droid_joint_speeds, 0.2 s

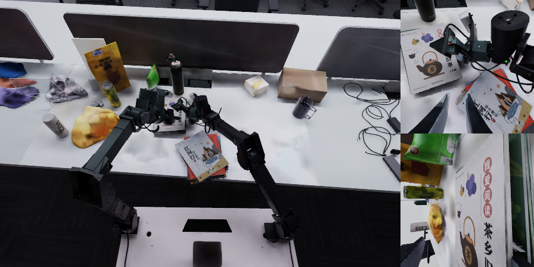R joints 34 155 132 -6 -23 62, 545 157 73, 43 78 -46, 1 -51 -86, 88. L joints -17 87 80 -39 9 -5, 400 167 232, 61 -34 -72, -30 -93 19, 22. Camera -166 26 978, 54 1 -84, 3 -100 1

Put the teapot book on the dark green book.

[-0.08, -0.23, -0.38, 0.02, -0.01, -0.13, 0.00, 0.00, 0.00, 0.00, 0.00, 0.00, 0.00, 0.75]
